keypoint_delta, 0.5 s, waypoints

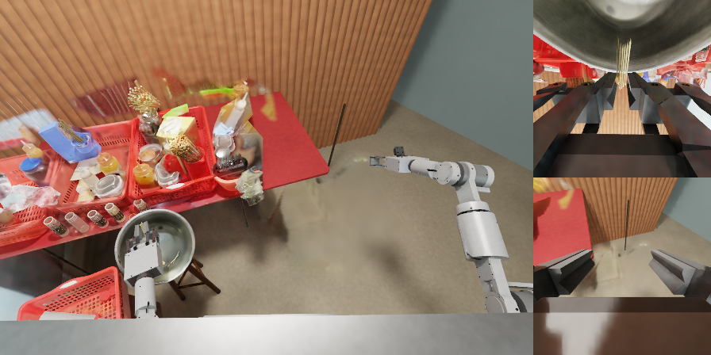R 428 728 649, -2 67 74, 100 0 3, 74. L -429 764 386, -41 29 87, -91 0 -42, 15. Base. Camera 946, -2 79 61, 100 2 0

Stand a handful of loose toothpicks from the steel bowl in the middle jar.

R500500500500500500500500500 L427439522501502498491503495 B499500501
